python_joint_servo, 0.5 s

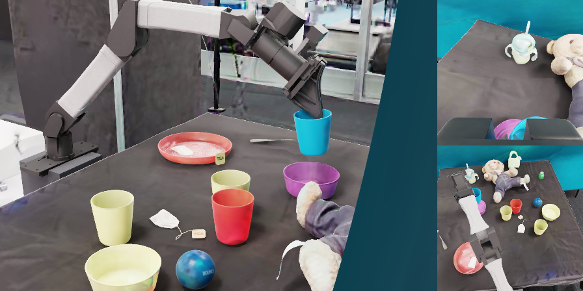R joints 19 132 128 -31 6 -4, 590 185 167, 80 17 -58, 28 -95 11, 6. Camera 1081 -919 568, -52 77 -37, 83 56 0
arm.servo_j([0.338, 2.306, 2.226, -0.539, 0.110, -0.064])
arm.gripper.move(0.006)

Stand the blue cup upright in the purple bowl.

arm.servo_j([0.347, 2.369, 2.101, -0.418, 0.101, -0.073])
arm.gripper.move(0.000)
